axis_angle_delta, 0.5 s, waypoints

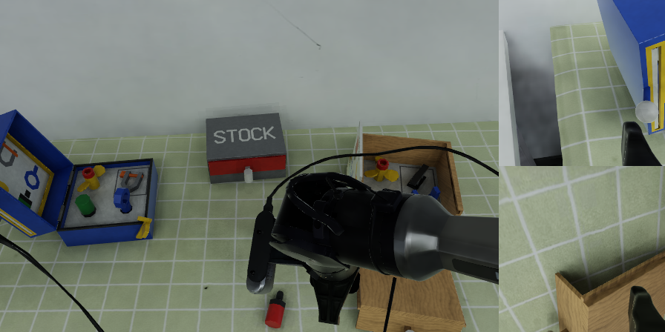R 288 -60 92, 30 -27 -91, 92 -18 36, 23. L 329 435 136, 86 -12 -50, -13 -99 1, 29. Camera 24 42 581, 67 2 -74, -1 -100 -4

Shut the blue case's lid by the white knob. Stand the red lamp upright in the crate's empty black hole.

right position: -6.4 5.3 -3.0; rotation: -0.25 0.18 0.95 44.1; gripper: 2.8
left rotation: 0.78 0.45 -0.43 0.3; gripper: 3.0
